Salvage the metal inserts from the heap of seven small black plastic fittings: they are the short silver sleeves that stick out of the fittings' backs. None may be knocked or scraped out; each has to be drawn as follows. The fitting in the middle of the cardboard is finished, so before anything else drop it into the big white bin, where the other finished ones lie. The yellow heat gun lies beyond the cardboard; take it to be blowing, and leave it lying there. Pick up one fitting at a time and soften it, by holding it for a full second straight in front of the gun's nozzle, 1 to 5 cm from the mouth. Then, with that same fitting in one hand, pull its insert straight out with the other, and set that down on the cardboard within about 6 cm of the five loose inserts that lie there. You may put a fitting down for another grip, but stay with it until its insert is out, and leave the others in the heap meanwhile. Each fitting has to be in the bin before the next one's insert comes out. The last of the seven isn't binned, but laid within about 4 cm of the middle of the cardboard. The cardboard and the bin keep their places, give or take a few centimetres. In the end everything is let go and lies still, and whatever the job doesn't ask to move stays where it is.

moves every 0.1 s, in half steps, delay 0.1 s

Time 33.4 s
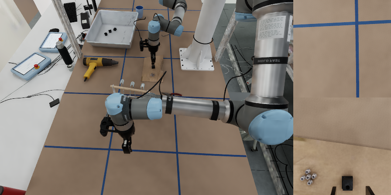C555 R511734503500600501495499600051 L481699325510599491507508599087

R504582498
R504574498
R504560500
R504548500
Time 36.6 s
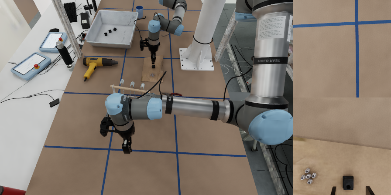C555 R511732503500600501495499600051 L481699325510599491507508599087

R501492494
R501494494
R502496496
R502496496
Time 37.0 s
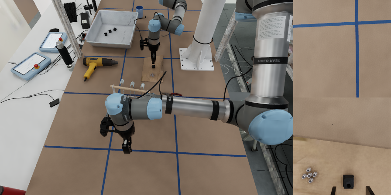C555 R511731503500600500495500600051 L481699325510599491507508599087

R500498498
R500498498
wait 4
R502508502
R506514501500502500500
R508536503
R512558505502504500500
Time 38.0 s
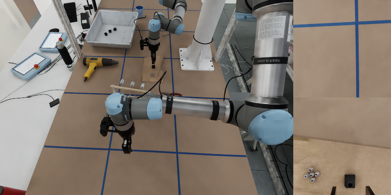C555 R511731502500600500495500600051 L481699325510599491507508599087

R511572507
R507578507
R504570506
R502560506
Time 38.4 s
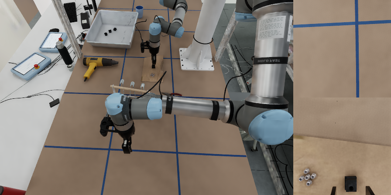C555 R512738502500600500497500600051 L481699325510599491507508599087

R502546504
R502532504
R502522504500500500460
R502514504500500500460
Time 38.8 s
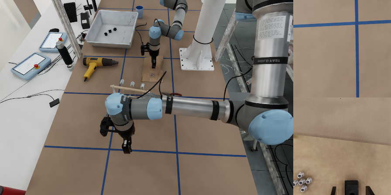C555 R513743502500600500497500600051 L481699325510599491507508599087

R500510504500500500460
R500508504
R500508504500500500463
R500506504500500500478
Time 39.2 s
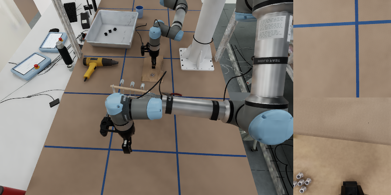C555 R513744502500600500497500600021 L481699325510599491507508599087

R502506504500500500480
R502506504502500500480
R502504504502500500480
R502504504
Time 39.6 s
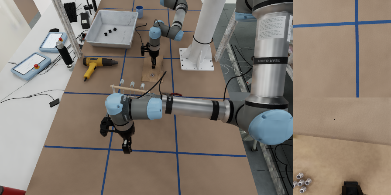C555 R513744502500600500497500600020 L481699325510599491507508599087

R502504504
R502504504
R502504504
R502504504
R502504504
R502496504 L500492500
R502490504 L500484500
R499472508 L500442500
R495456510 L498402500
R468428531 L499356508
R442408555 L499322516
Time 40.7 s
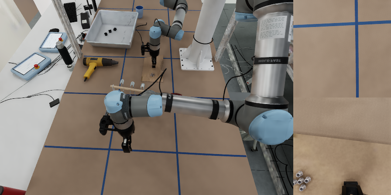C555 R513742503500600501497499600020 L482693325510599491507508599087

R405378592 L505330558
R376356621 L508346596
R354354645 L514392643502502500500
R343358658 L517430679504506500500
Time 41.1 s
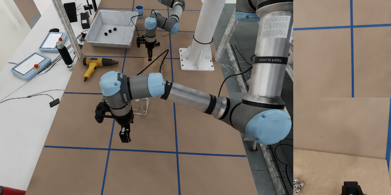C555 R503729513500600501497499600020 L482674331510599491507508599087

R335390666 L517460705512518501460
R334420669 L519480721520532500460
R332450671 L519490729528546502460
R332470671 L520496733536558503490
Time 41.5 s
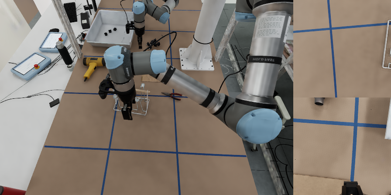C555 R484716532500600501497499600020 L483667354510599494513504599081

R330482671 L520498735541568505460
R330490673 L520498737545572508463
R330496671 L520498739545574512476
R330500671 L522496739545576514476
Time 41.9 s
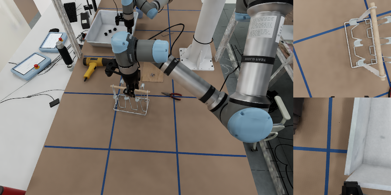C555 R463714552500600501497499600020 L485667382508599508539489592042

R347532655 L522496739546576518485
R365560638 L522496737546576520500
R402604601 L522496737544574524500
R434638570 L524496737544572526500
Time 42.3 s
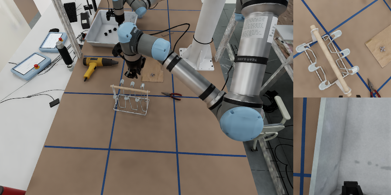C555 R445717571500600501497499600020 L487667410506597524566478572023

R459640542 L524496737545572530500
R478632524 L524498737545570532500
R491598511 L524498737545570534500
R496562500 L524500737543568536500
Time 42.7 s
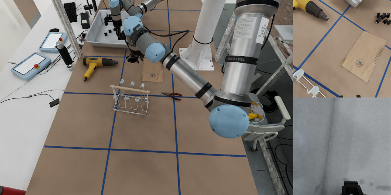C555 R439733578500600501497499600020 L489667439504591540587477544023

R498532496 L524520735544566540500
R500514496 L524538733542564543500
R499504494 L521576705538554541500
R499500494 L519608679533546535500
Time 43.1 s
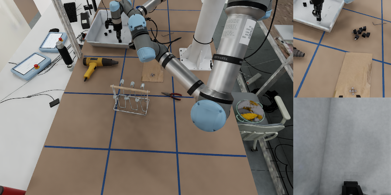C555 R438739579500600501497499600020 L492669467503584555598487515023

R499498494 L515632629524532526500
R500498496 L511646587517520517500
L508630549511512509500
L504610528504506506500
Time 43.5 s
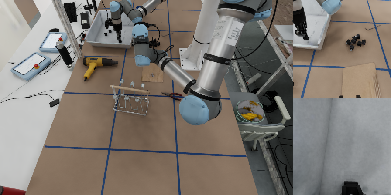C555 R438740578500600501497499600020 L493683484502577563600498498023

L503576514
L502548506
L502526504
L500512502
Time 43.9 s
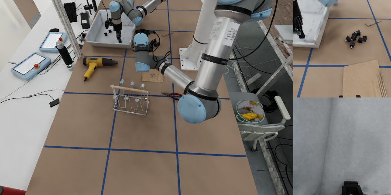C555 R438739578500600501497499600020 L494694486502577564600500497023

L500506502
hold
hold
hold
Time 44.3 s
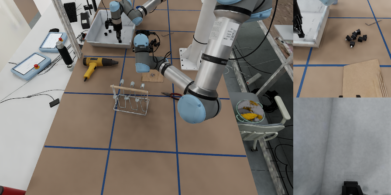C555 R438739578500600501497499600020 L494695487502577564600500497023

hold
hold
R500500502500500500522
R500500502500500500522
R500492502500500500522
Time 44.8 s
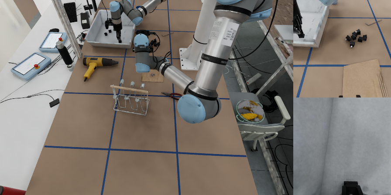C555 R438739578500600501497499600020 L494695487502577564600500497023

R500482500500500500522
R502442500500500500515
R504404500
R532368493
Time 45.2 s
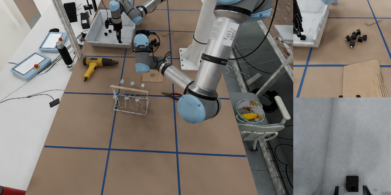C555 R439737578500600501497499600042 L494695487502577564600500497023

R561346485
R612364474502482498500
R656390465504466498500
R689428458509432493500
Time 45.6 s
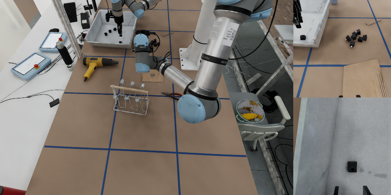C555 R445721576500600501495499600042 L494695487502577564600500497023

R713460452513404491500
R723478449517380487500
R728490449517366483500
R726508449516360479500
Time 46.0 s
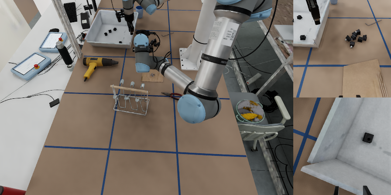C555 R466714571502600505467496594042 L494695487502577564600500496023

R725524451516358475500
R691556458512378477500
R658584465510398479500
R608588477507430485500
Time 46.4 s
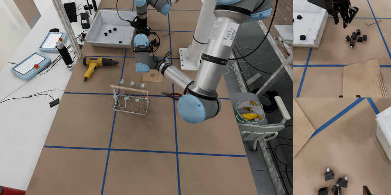C555 R495717564506599515417496556042 L494695487502577564600500496023

R569584484505456490500
R537560491503476494500
R520540496502488496500
R510522497500494498500
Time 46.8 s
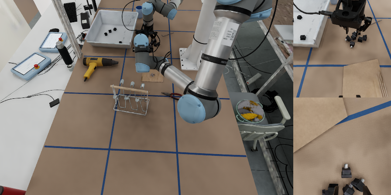C555 R505726562507598519407500536042 L494695487502577564600500497023

R504512500
R502506500
R502504500
hold
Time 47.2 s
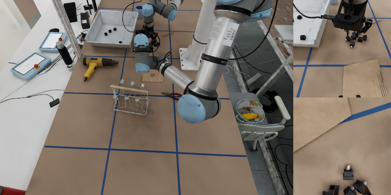C555 R506728562507598519406500533042 L494695487502577564600500497023

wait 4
R500506500
R500512502500500502500
R502534506
R503554510
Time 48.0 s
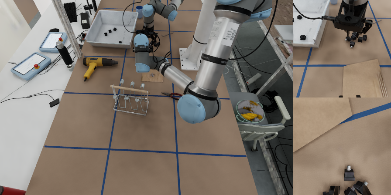C555 R506729562507598519406500533042 L494695487502577564600500497023

R505572514
R505584516
R505580516
R503570514
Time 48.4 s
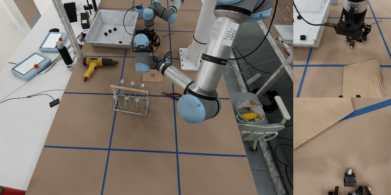C555 R507737563506598519406500533042 L494695487502577564600500497023

R503556512
R501542508
R501528506
R500518504
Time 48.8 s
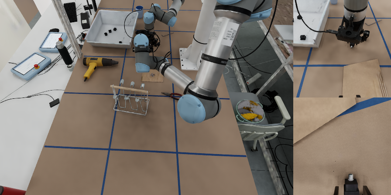C555 R507744565506598519406500533042 L494695487502577564600500497023

R500510502500500502460
R500506502500500502460
R500504500500500502460
hold
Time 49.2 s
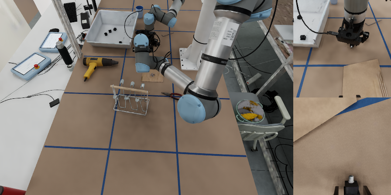C555 R507746565506598519406499533036 L494695487502577564600500497023

R500500500500500500472
R500500500500500500476
R500500500500500500476
R500496500500500500476
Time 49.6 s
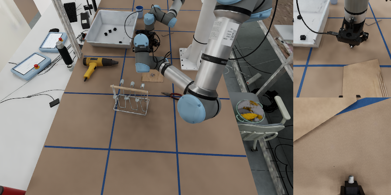C555 R507746565506598519406499533025 L494695487502577564600500497023

R500492500
R498478498
R498466498
R498452496
R496442496
R491424491498504502490
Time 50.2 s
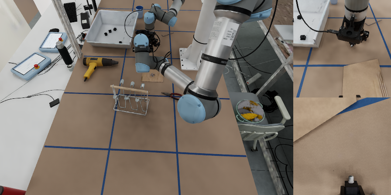C555 R508743565506598519406499533025 L494695487502577564600500497023

R487410487498508504490
R460418457491528513490
R434428431486550523490
R397450394477578532490
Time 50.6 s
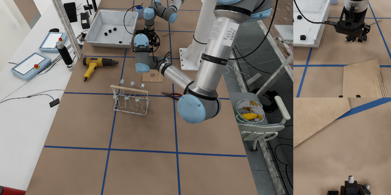C555 R506734563505598518407498537025 L494695487502577564600500497023

R368466365467598539490
R348480344459614542490
R337488333451624540490
R331496328445628537490
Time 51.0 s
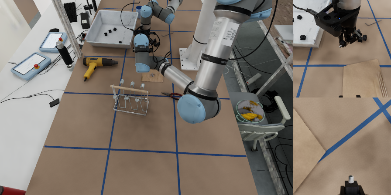C555 R492730548494600507428491569025 L494695487502577564600500497023

R329502324440628531490
R329522326442618525490
R331538328443606519490
R347552350455578514490
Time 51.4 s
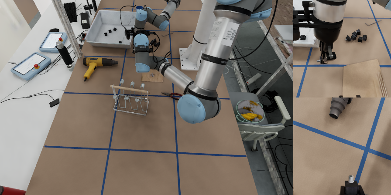C555 R472732527479597491474503596025 L494695487502577564600500497023

R363560373467554509490
R392552411480532506490
R417540443488516503490
R443524469494508502490
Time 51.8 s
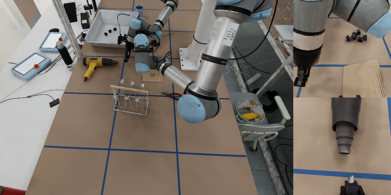C555 R456739512471594483499518598025 L494695487502577564600500497023

R462512483
R477504492
R486498495
R492496497
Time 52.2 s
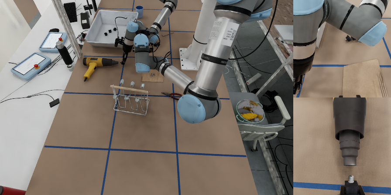C555 R451742509470594482501520598025 L494695487502577564600500497023

R494494499
R494494499
R496496498
hold
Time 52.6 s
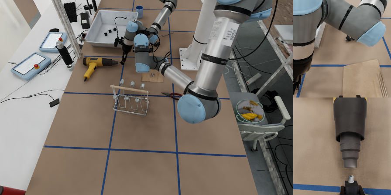C555 R450742509470594482502520598025 L494695487502577564600500497023

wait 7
R506492505
R511484509
R534450527500496500490
R556418545500492500490 L500500502
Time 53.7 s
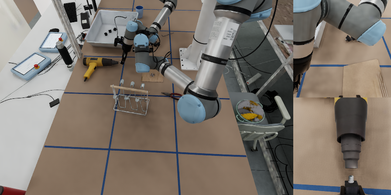C555 R450740509470593481501520598025 L494695487502577564600500497023

R586384567494468504490 L498504520500504500500
R605360583491448509490 L497506538
R621372596485422517490 L494512571500510500500
R629392603482402524490 L492516599500514500500
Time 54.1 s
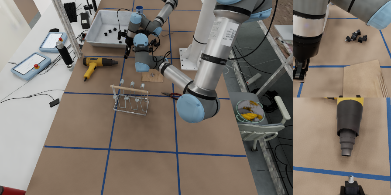C555 R459729515471593476490522597025 L493695489503577564600500496023

R635424607479392534490 L490520619500518500500
R637452607475386542490 L487522634500520500500
R635470603474386552490 L488524642498520500500
R631482599471386559490 L486524646498520500500
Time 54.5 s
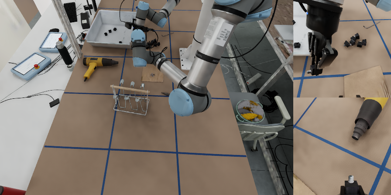C555 R474719527474586457448526582025 L492697502507577564599500489023

R613488581471392565490 L488522644498520500500
R592492565470398569490 L488522642500520498500
R562494543473416560490 L492518619500516498500
R538496527478434552490 L494514597500514498500
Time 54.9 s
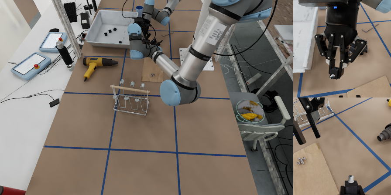C555 R488717537479573436413515546025 L490700519512577563598500481023

R521500516485456535490 L498510566500508500500
R511500509492474523490 L499506540
R505500508495486512490 L500504522
R502502504499494506490 L501502512
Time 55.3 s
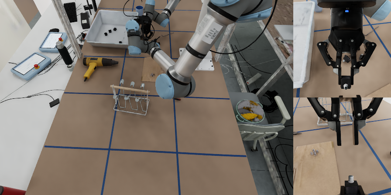C555 R492716539482565426403502525025 L489702528515577562597500477023

L501502506
L500502504
hold
hold
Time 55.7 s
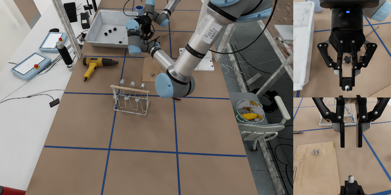C555 R492716540482564425403500523025 L489702529515577562597500477023

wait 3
L500504500
L500508504
L503524514
L506538526
L507548538
L510556545
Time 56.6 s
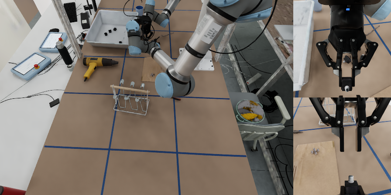C555 R492717540482564426403500524025 L490704530515577562597500477023

L510550541
L509544537
L506532528
L506524522
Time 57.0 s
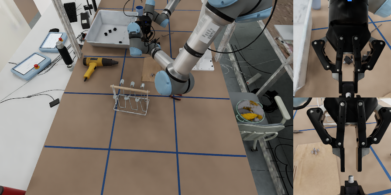C555 R492717540482564426403500524025 L491711535515577562597500477023

L503514514
L503508508
L501504506500500500477
L500502504500500500477
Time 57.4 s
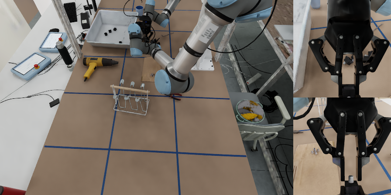C555 R492717540482564426403500524025 L491713537515577562597500477023

L500500502500500500477
hold
L500500502500500500490
L500500502500500500493
